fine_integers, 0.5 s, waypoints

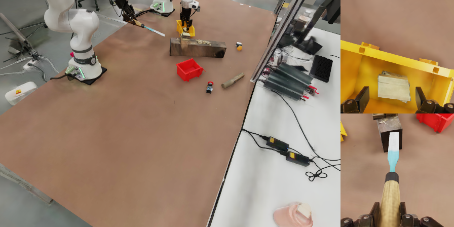R 85 -115 202, 53 14 -83, 27 -96 1, 33. L 316 273 54, 4 7 -100, 86 -52 0, 68. Camera 848 -1162 870, -23 56 -80, 89 45 6
8540,-11455,20199,-29123,-4018,-8799,3302,31639,27325,5370,-26999,-15223,-1065,6834

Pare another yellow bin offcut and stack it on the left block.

8564,-11430,20191,-29125,-4016,-8824,37,31728,27177,4000,-26886,-15324,-1184,6814
